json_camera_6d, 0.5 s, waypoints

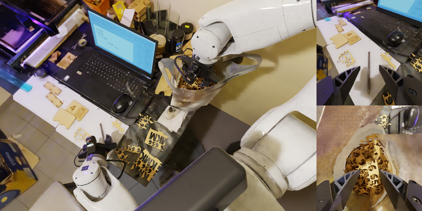R 145 -102 688, 0 32 95, -78 -60 20, 51. L -251 145 778, -19 -34 92, 95 -29 9, 61. Camera 848, 0 -32 -95
{"right": {"position": [0.145, -0.102, 0.688], "rotation": [-0.632, 0.735, -0.247, -0.775, -0.598, 0.203], "gripper": 0.051}, "left": {"position": [-0.251, 0.145, 0.778], "rotation": [-0.234, -0.894, -0.382, 0.953, -0.289, 0.094], "gripper": 0.061}}

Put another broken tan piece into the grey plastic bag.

{"right": {"position": [0.143, -0.103, 0.687], "rotation": [-0.631, 0.735, -0.246, -0.776, -0.598, 0.202], "gripper": 0.066}, "left": {"position": [-0.251, 0.145, 0.778], "rotation": [-0.233, -0.895, -0.381, 0.953, -0.289, 0.095], "gripper": 0.060}}
